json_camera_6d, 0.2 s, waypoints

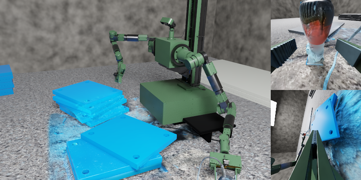R -125 -65 1922, 3 67 -74, -38 70 61, 0. L 441 445 1164, -26 58 -77, -96 -8 26, 86. Camera 965, 0 -94 -34
{"right": {"position": [-0.125, -0.065, 1.922], "rotation": [-0.925, -0.261, -0.275, -0.378, 0.696, 0.610], "gripper": 0.000}, "left": {"position": [0.441, 0.445, 1.164], "rotation": [-0.085, -0.808, -0.584, -0.963, -0.084, 0.256], "gripper": 0.086}}

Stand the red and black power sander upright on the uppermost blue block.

{"right": {"position": [-0.125, -0.066, 1.922], "rotation": [-0.925, -0.260, -0.278, -0.379, 0.697, 0.608], "gripper": 0.000}, "left": {"position": [0.438, 0.455, 1.156], "rotation": [-0.084, -0.806, -0.586, -0.960, -0.092, 0.263], "gripper": 0.086}}
